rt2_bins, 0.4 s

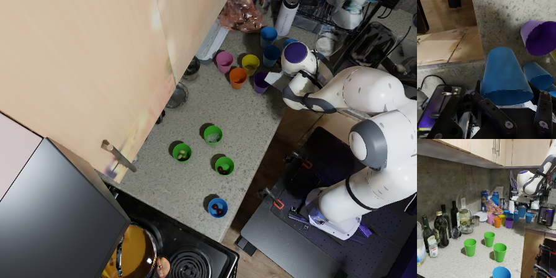R 407 -328 180, -1 -33 -94, 100 1 -1, 78. Camera 285 389 1424, 17 -22 -96, -79 -61 0

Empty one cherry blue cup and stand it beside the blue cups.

0 130 82 125 94 127 125 144
